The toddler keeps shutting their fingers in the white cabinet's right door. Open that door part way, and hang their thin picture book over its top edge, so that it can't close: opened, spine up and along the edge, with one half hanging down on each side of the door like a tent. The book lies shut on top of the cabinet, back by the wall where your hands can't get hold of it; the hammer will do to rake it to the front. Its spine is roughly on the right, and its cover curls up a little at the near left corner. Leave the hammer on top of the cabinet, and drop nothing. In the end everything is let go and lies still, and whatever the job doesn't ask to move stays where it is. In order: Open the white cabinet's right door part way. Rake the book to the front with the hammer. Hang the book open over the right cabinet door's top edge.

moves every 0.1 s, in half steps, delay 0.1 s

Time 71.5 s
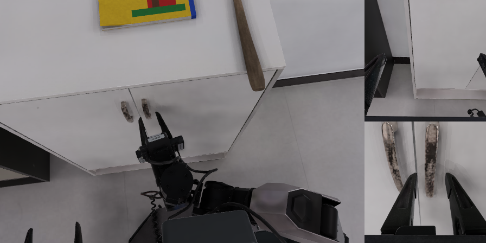C572 R485669309467509594594501533032 L427703251487515598599495513106

R497504508
R498504502
R496502501
R498502500
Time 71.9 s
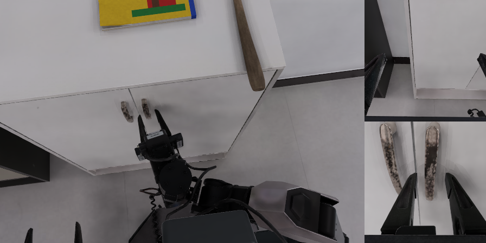C572 R485669310467509594594500533032 L427703251487515598599495513106

hold
hold
hold
R498502500498500498467
R498500500498500498467
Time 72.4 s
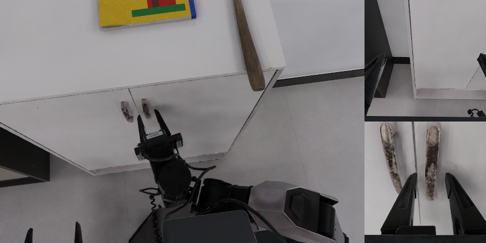C572 R485669310467509594594500533026 L427703251487515598599495513106

R500498500500500500481
R500498500500500500489
R500498500500500500489
R500498500500500500489
R501498490500496500490
R503496478500492500490
R509496457500484500490
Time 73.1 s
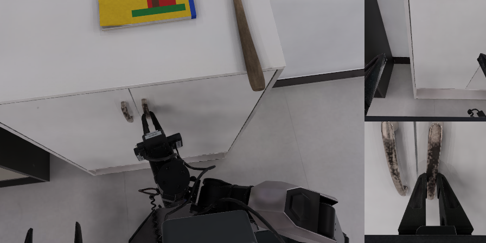C572 R484669310466510594594499534012 L427703251487515598599495513106

R515496441500478500490
R525496429500474500490
R532496421500472500490
R529496433500476500490
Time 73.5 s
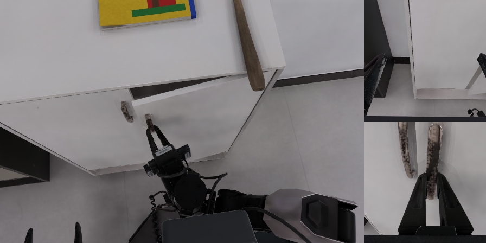C572 R487669300454510588588499547012 L427703251487515598599495513106

R534496436500476500490
R540494435500474502490
R538496436500474500490
R542494441500474500490
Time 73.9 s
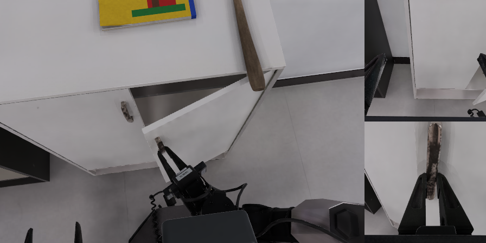C572 R494669289440510579580499560012 L427703251487515598599495513106

R543494447500476500490
R540494453500478500490
R533494460500482502490
R519494474500490502490
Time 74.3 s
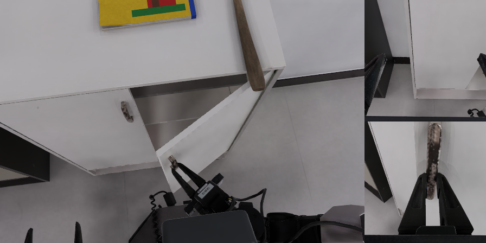C572 R500669280430510570571499571012 L427703251487515598599495513106

R517496480500490500490
R517498480500490500490
R519496480500490502490
R516496482500492502490
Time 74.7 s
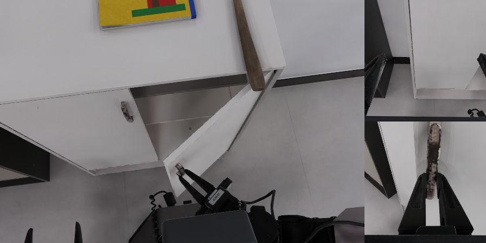C572 R504669277426510566567499575012 L427703251487515598599495513106

R514498484500492500490
R514498484500492500490
R514496484500492500490
R512496485502492500490
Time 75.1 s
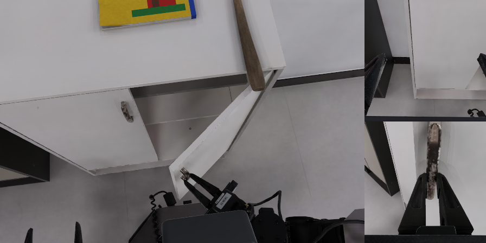C572 R506669275423511563564499577012 L427703251487515598599495513106

R507496489
R503498492
R501498494
R501498494
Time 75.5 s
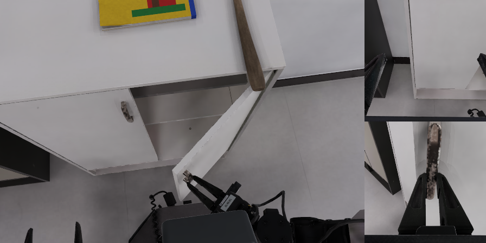C572 R507669274422510562562499578012 L427703251487515598599495513106

R501498494
R501498494
R499498496
R499498496
R499498496
R499498496
R499498496
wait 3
R498500498500500500523
R498500498500500500523
R500502500498500502518
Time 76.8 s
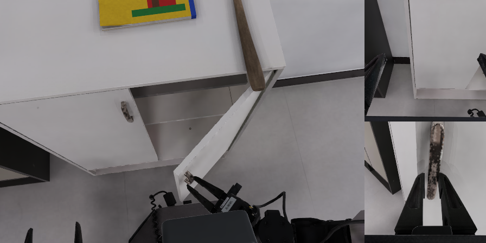C572 R507669273422510561561498579016 L427703251487515598599495513106

R504504513
R505504511
R503502508
R503502506
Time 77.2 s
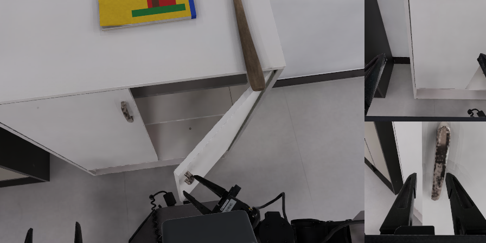C572 R507669272420510560560499580034 L427703251487515598599495513106

R526494489500502500526
R550486470500502500526
R560476457500498502514
R568454484501504504500
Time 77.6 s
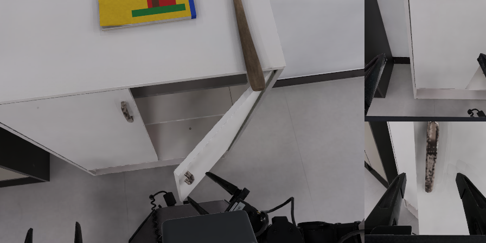C572 R512668270423510562563498578058 L427703251487515598599495513106

R577434514501510506500
R584420537503514508500
R587408545503516510500
R582410555503520510500
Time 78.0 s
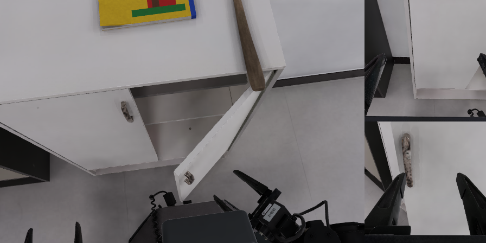C572 R526658272426509567567497574059 L427703251487515598599495513106

R574410556505520511500
R555412563505522509500
R538412569503524506500
R517410577503526504500
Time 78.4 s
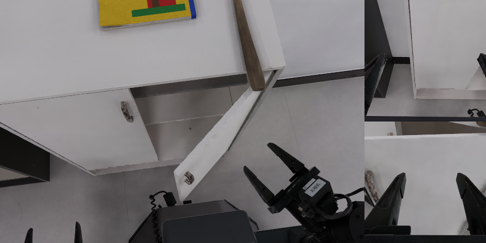C572 R538642283436504577577499564059 L427703251487515598599495513106

R498414580504526502500
R486430577504528500500
R483446572502530498500
R481474552500526496500
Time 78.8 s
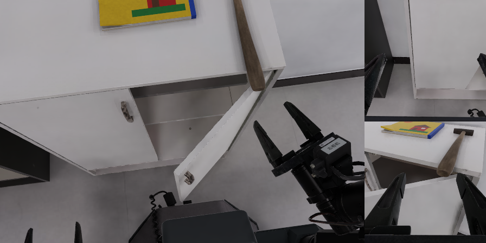C572 R540625297451500587587501549059 L427703251487515598599495513106

R482492532500518496500
R486502518500512498500
R490498517500510500500
R492496515500512500500
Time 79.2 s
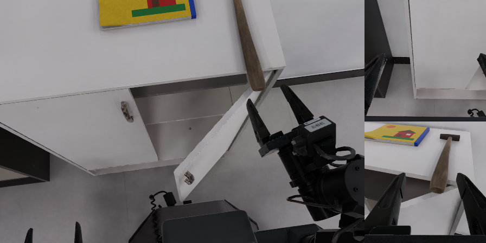C572 R538623303462501593593499538059 L427703251487515598599495513106

R492496515500512500500
R491500511500506498500
R493500505
hold
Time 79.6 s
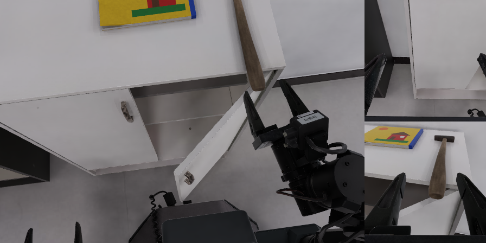C572 R537623306468501595595499532059 L427703251487515598599495513106

hold
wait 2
R500518520492512499500
R499534538484520496500
R494530532487516494500
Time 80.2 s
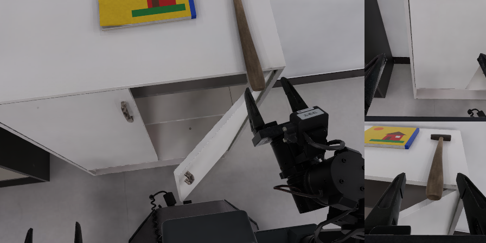C572 R538624308473503596596501527059 L427703251487515598599495513106

R493528527489512495500
R497526526490512497500
R499526526490512497500
R496522520492508497500
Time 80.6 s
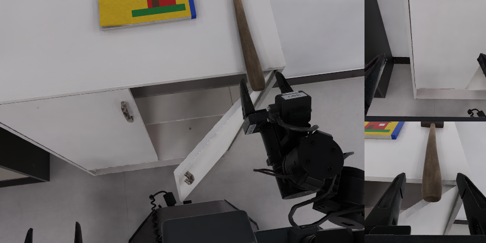C572 R537628313481511598598500519059 L427703251487515598599495513106

R496518516494504497500
R497516512
R499516510496502500500
R499516508
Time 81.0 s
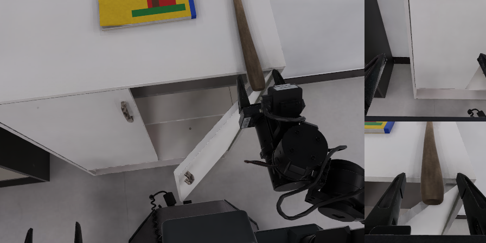C572 R537632316485515598599500515059 L427703251487515598599495513106

R497516508496500498500
R497516508
R498512504
R498508502
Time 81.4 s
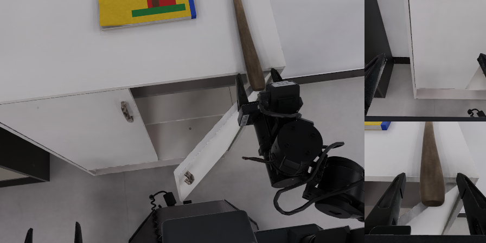C572 R537634317486517598599499514059 L427703251487515598599495513106

R498504500
R498504500
R498504500
R498504500
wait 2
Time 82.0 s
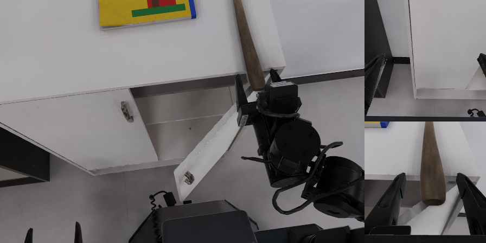C572 R537635317486517598599499515059 L427703251487515598599495513106

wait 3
R500502500498500500480
R500504500498500500480
R500504500500500500460
R500502500500500500460
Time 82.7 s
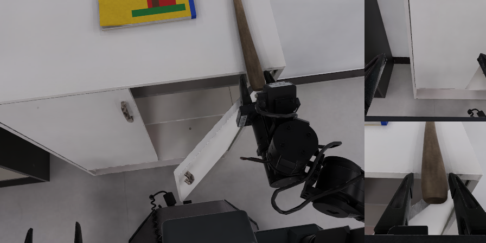C572 R537636317486518597599499515034 L427703251487515598599495513106

R502500500500500500472
R502498500500500500473
R502498500500500500473
hold
R501468494500498514490
R499440490501496526490
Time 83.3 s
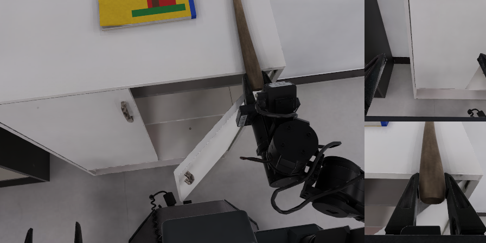C572 R537635317485518597599501515027 L427703251487515598599495513106

R490444497498492536490
R483458506495492540490
R480474514493494537490
R478480517493494537490
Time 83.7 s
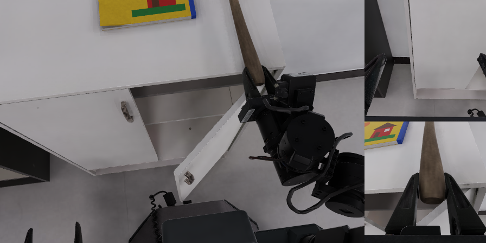C572 R534628317476517596595523519027 L427703251487515598599495513106

R478482517493494537490
R480482518491494537490
R480478516491494537490
R480478516493494537490
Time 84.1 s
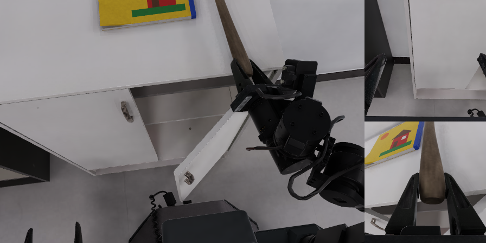C572 R529627320467518593585548521027 L427703251487515598599495513106

R480480518493494537490
R479480520493494537490
R479478522493494539490
R479480522491494539490
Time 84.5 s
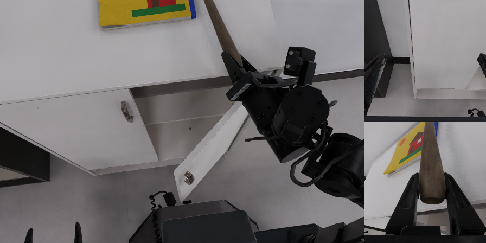C572 R524625323458515589569569521027 L427703251487515598599495513106

R479484526489492537490
R476486527490492535490
R478490532490494535490
R476490533489494537490
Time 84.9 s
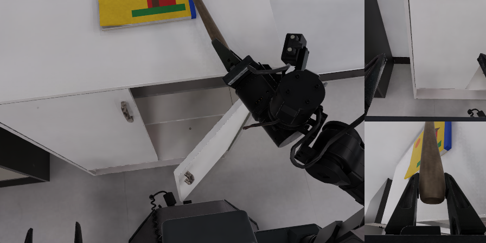C572 R519625328449512585549586517027 L427703251487515598599495513106

R473492535488492535490
R473492535488492535490
R476492533488494533490
R480494528491494527490
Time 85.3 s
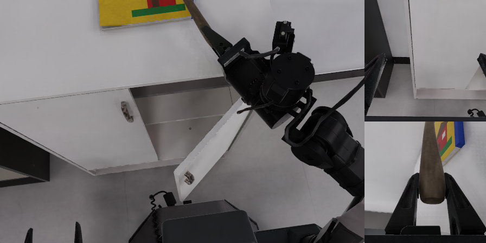C572 R513625334442509581526596508027 L427703251487515598599495513106

R483494522493494521490
R490494515498498514490
R493494511499498512490
R493492509496498514490
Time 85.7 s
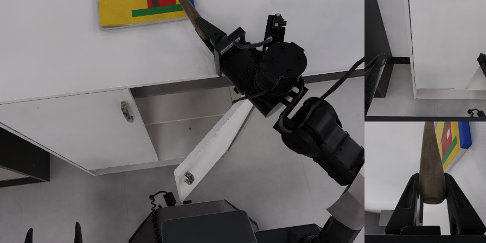C572 R510626338438506579514599504027 L427703251487515598599495513106

R491492511496498514490
R491492511498496514490
R490492513498496514490
R495492511499498512490
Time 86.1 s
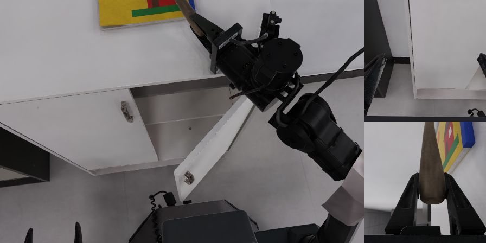C572 R508626340436504577506600500027 L427703251487515598599495513106

R497488506501500506490
R500490500
R500488498
R500490498
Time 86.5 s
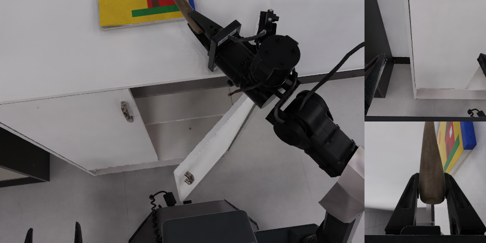C572 R507626341436503576503600498027 L427703251487515598599495513106

R500490498
R502490498
R502492498
R502492498
R502494498
R502496498
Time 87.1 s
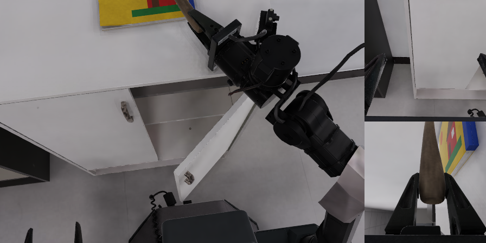C572 R507625341436502577502600499027 L427703251487515598599495513106

R502496500
hold
hold
hold
hold
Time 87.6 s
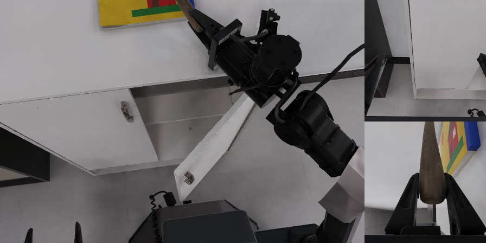C572 R508625341436502577502600499027 L427703251487515598599495513106

R500500500496500500490 L497470506501498488460
R502502500494500499490 L493442511503498478460
R502502500494500497490 L492426515503498476460
R502508502493500495490 L498424520503502476460
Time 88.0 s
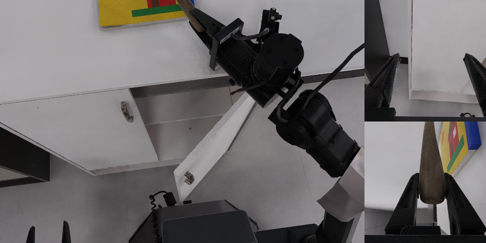C572 R508624340436503577502600497027 L426697252487515598598485516067

R500508502492500497490 L495426524503498474463
R500506504494502497490 L499430526503500474479
R498508500 L498432530503500476494
R496510498 L502430534503500474500
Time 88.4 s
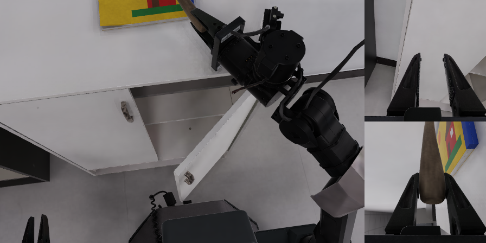C572 R509624340436507577504600494027 L425684256487515598594470517025

R497510494 L506434535503500476500
R503502478 L505436539503498476500
R507496463498498500490 L507436543503498474500
R508494453 L511438544503500476500
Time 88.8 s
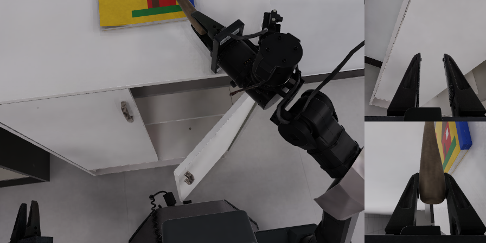C572 R509626339438508578505600493027 L425670263488515598585451518025

R508494451 L517440544503500476500
R508494449498496500490 L518442547503498474500
R506496450 L518446547503498474500
R506496450 L528448548501500474500
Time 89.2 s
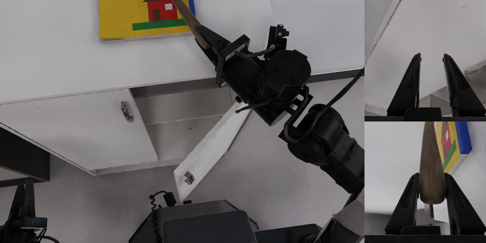C572 R511625332437509577505600493027 L427659272489515598575436518025

R506496450498496500490 L534448549501500474500
R506496450 L540450549503502476500
R506496450498494500490 L542456548503500476500
R506496450 L545458546503498474500
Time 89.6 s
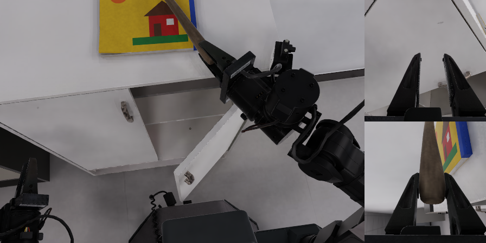C572 R512625324437510577506600492027 L433650281490515598562424518025

R506496452 L549458544501500476500
R506496452498496500490 L553460541501500476500
R506496450 L558462539503498474500
R506498450 L562468538503500476500
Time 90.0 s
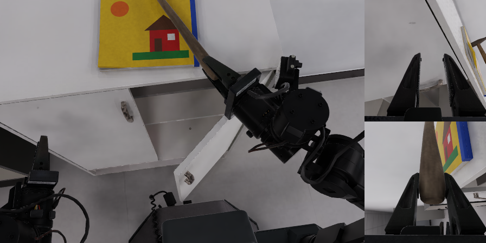C572 R514624316436510576506599492027 L442642289490515598546413518025

R504498450498496498490 L568470535501500476500
R504498450 L569472531501498474500
R504498454498494500490 L569474527503500476500
R502500468498494500490 L546484518502502486500
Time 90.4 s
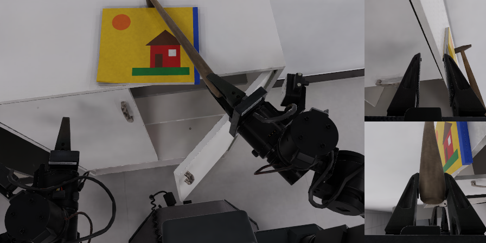C572 R515623308436511576507599491027 L454636295491516598530406518025

R500502482 L539488511501500488500
R499504492 L533488506502498486500
R499504496 L539490507500500488500
R497506496 L533492506499500492500
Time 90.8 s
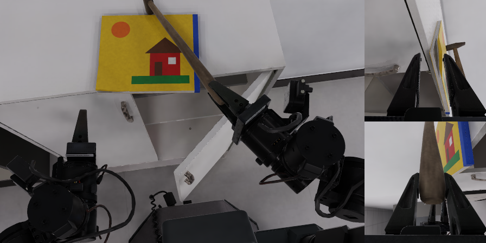C572 R515623305435511575506599491027 L461634297492516598521404517025

R497506496 L526492503501500494500
R497506496 L520496502501500494500
R498504498 L516496502501500494500
R498504498 L516494504501500494500
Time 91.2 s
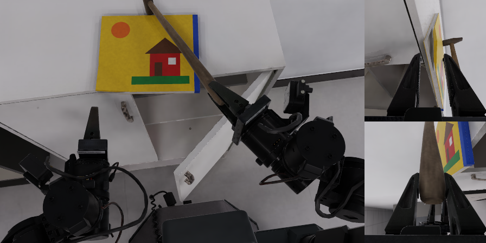C572 R515623305435511575506599491027 L466633298492516598517403517025

R498504498 L516494504501500494500
L516496502501500494500
L510498501
L506498501
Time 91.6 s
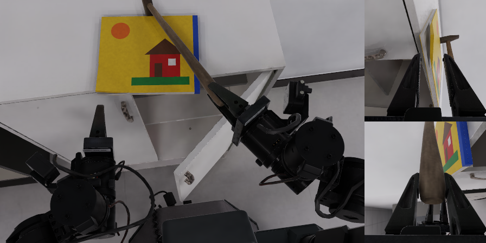C572 R515623305434511575507599491027 L469633298493516598514402517025

hold
hold
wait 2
L489498523500510498500
L478498544500522496500
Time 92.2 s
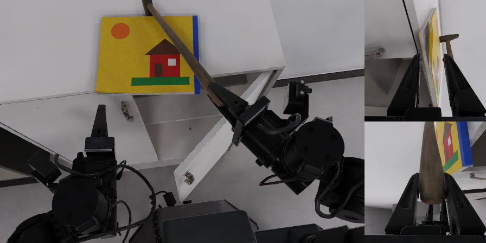C572 R515623305434511575507599491027 L470633299496516599513402516025

L472498547502514498500
L477494537
L498498532
L508500531500500504500
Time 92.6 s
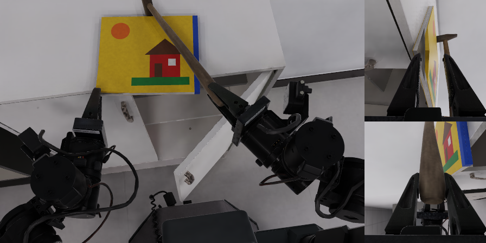C572 R515623305434511575507599491027 L467632307504515599512402514025

L513500528499500508500
L515502526499500510500
L514500520499500508500
L506502513
